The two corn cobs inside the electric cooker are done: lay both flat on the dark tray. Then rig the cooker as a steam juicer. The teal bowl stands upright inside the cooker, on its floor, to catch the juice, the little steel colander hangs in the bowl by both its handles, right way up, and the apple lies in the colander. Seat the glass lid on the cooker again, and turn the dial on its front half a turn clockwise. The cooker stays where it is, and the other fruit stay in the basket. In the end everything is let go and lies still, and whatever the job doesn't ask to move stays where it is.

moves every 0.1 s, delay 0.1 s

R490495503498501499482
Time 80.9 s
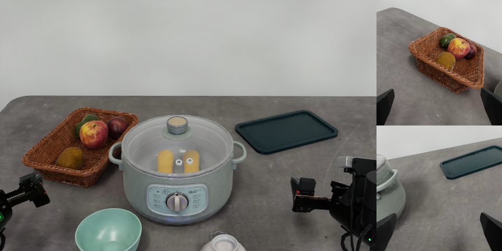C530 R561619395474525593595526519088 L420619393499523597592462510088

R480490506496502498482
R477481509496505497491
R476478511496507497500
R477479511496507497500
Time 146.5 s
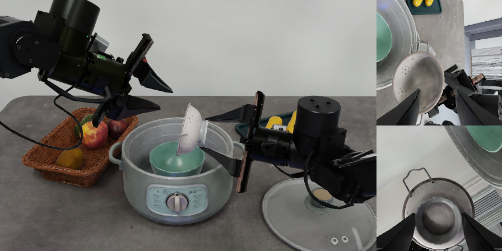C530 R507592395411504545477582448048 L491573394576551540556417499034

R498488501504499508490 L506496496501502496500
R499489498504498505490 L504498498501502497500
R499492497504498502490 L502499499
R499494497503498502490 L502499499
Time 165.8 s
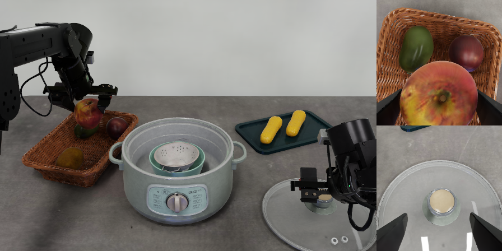C530 R568622393505570571600500493065 L438617463503589546600500492070

L501494500
L501494501
L501494501
L500494501
L500496500
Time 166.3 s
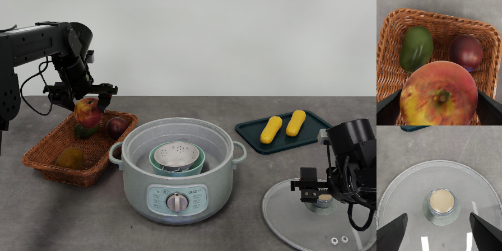C530 R568622393505570571600500493065 L439616463503588547600500492070

L500498500
hold
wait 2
L505489494
L510478488
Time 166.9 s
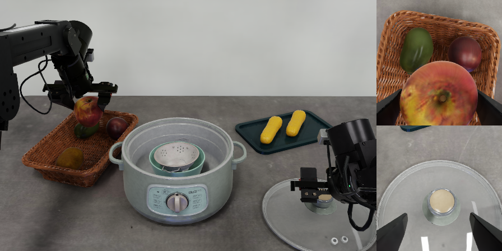C530 R568622393505570571600500493065 L439614462503588547600501493070

L518475480
L521479475
L522485472
L514493481
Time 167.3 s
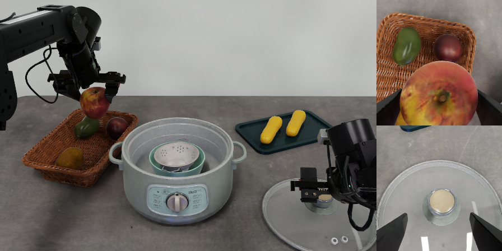C530 R568622393505570571600500493065 L447604454504587548600501491070

L514495480
L517496476
L524494471
L516495480
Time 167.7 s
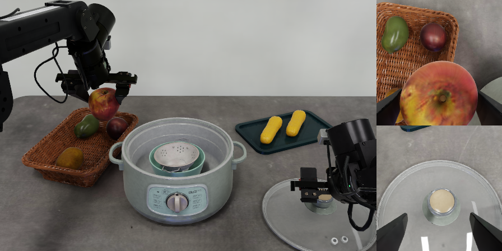C530 R568622393505570571600500493065 L455601446504588548600501491070

L514497480
L517499476
L524498470499499500490
L516498479
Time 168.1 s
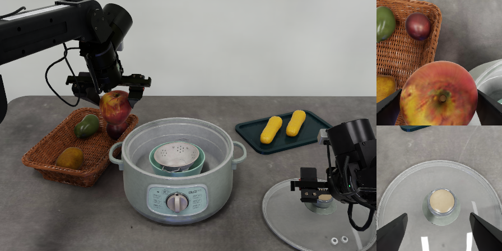C530 R568622393505570571600500493065 L464600437504588548600500491070

L514499480
L517500477
L523500471
L515500479
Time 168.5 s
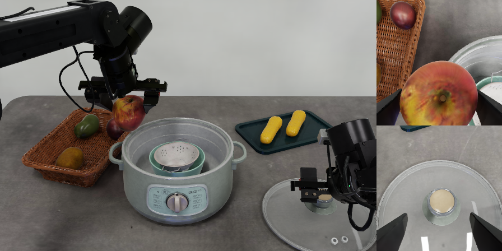C530 R568622393505570571600500493065 L472599429504588548600500491070

L513502480
L516503477
L523502471
L515502480
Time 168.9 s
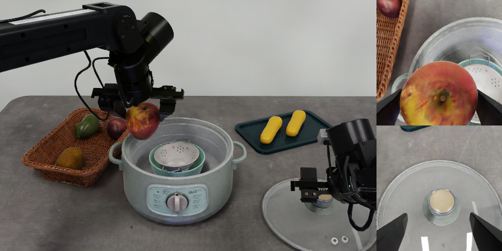C530 R568622393505570571600500493065 L481599420504588548600500491070

L512503481
L512504481
L515505479
L511504484
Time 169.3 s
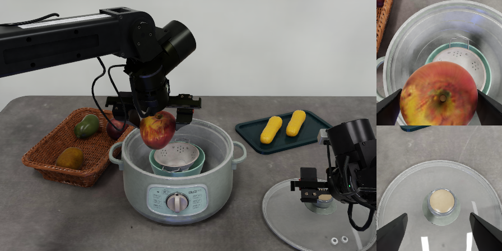C530 R568622393505570571600500493065 L488600412505588548600500491070

L507504488
L505505491
L504505493
L503504494
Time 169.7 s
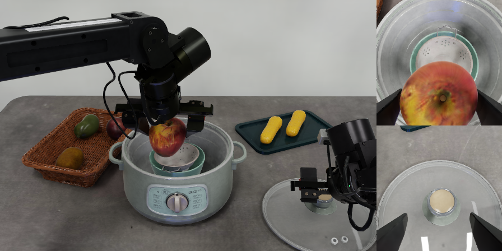C530 R568622393505570571600500493065 L492600408504587548600500492070

L502504495
L502504495
L502504495
L502504495
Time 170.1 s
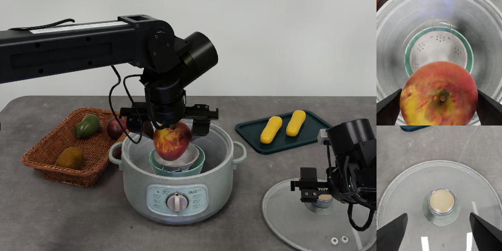C530 R568622393505570571600500493065 L494601406504588548600500492070

L500503498
L498502500
L497502501
L497502501
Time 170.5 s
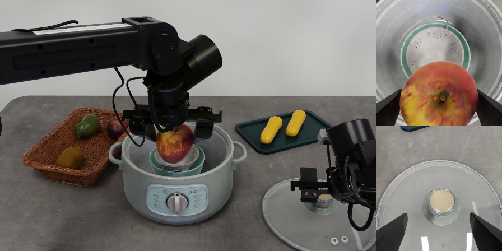C530 R568622393505570571600500493065 L494601405504588548600500492070

L497502501
L497502501
L498502501
L498501500
hold
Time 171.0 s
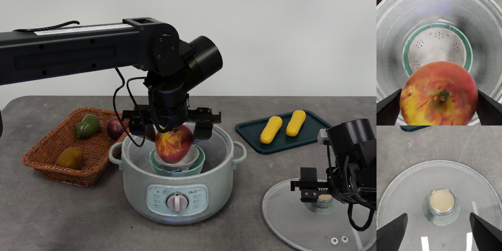C530 R568622393505570571600500493065 L494602405502588548600501492070

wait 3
L501505512
L503510523
L505515531
L507516532
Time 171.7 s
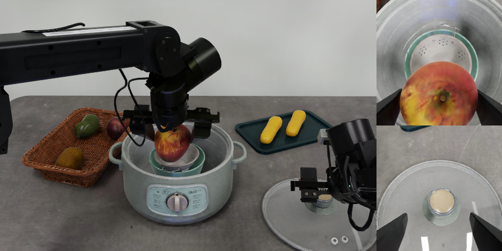C530 R568622393505570571600500493065 L493605412500588548600503494070

L507517525
L506519517
L505517508
L503515504
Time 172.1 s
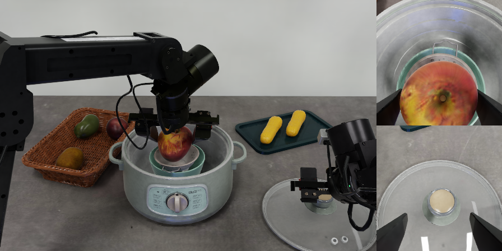C530 R568622393505570571600500493065 L494612420501587549600502494070

L503512502
L503511501
L503508501
L502506499
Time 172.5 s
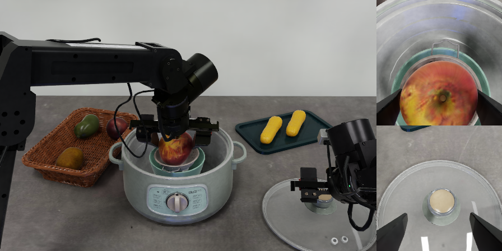C530 R568622393505570571600500493065 L494615421501586550600502494070

L502506497498502500514
L502506497498502500514
L502506497498502500511
L502504498
